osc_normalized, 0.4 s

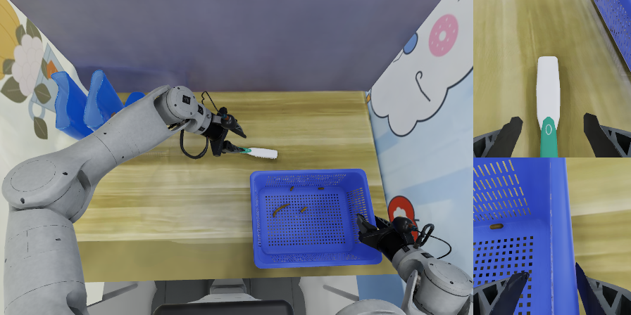R 228 -398 80, 67 14 -73, -1 -98 -19, 41. L 456 -54 90, -8 -69 -72, -99 12 0, 49. Camera 142 -8 856, 33 -3 -94, -3 -100 2

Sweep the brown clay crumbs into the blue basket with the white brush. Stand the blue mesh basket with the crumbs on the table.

[-0.091, -0.019, 0.204, -0.002, 0.000, 0.001, 0.00, 0.000, 0.000, 0.000, 0.000, 0.000, 0.000, -0.20]
